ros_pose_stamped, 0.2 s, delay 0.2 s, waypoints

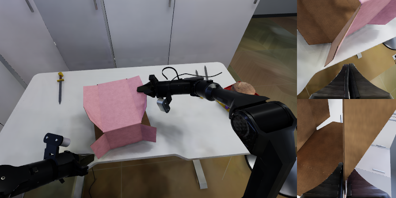R 423 -8 157, 26 92 -28, -8 31 95, 3. L 175 166 117, 47 -53 -71, -40 -84 36, 0. Camera -15 -10 607, 65 -5 -76, -7 -100 0
right_pose: {position: {x: 0.4233, y: -0.0081, z: 0.1571}, orientation: {x: 0.045, y: 0.800, z: 0.584, w: 0.129}}
right_gripper: {position: 0.0027}
left_pose: {position: {x: 0.1752, y: 0.1659, z: 0.1170}, orientation: {x: 0.912, y: -0.141, z: 0.296, w: 0.245}}
left_gripper: {position: 0.0000}

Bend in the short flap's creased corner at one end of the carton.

right_pose: {position: {x: 0.4232, y: -0.0081, z: 0.1571}, orientation: {x: 0.046, y: 0.800, z: 0.583, w: 0.133}}
right_gripper: {position: 0.0000}
left_pose: {position: {x: 0.1959, y: 0.1633, z: 0.0981}, orientation: {x: 0.918, y: -0.106, z: 0.305, w: 0.230}}
